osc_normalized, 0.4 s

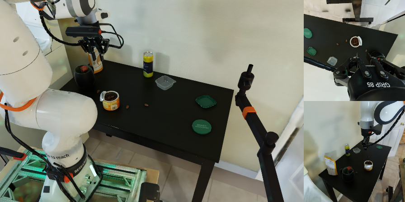R 448 65 259, -1 -9 -100, 0 100 -9, 34. Camera -369 -355 792, 73 15 -66, 21 -98 1

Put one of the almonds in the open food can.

[0.115, 0.240, -0.596, 0.073, -0.346, 0.128, 0.22]
